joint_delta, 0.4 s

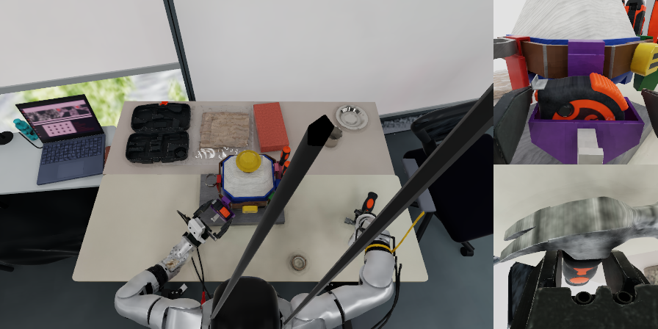R joints -59 -84 80 35 -62 -29 10, 322 -411 47, 54 -32 -78, 51 86 0, 31. L joints -26 63 -60 -4 -52 -44 -1, 308 78 137, 72 -68 16, -69 -73 -1, 79. Camera -2 0 981, 49 -1 -87, -1 -100 0

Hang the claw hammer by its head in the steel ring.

R442421484358565343557469 L578595509453491423484498
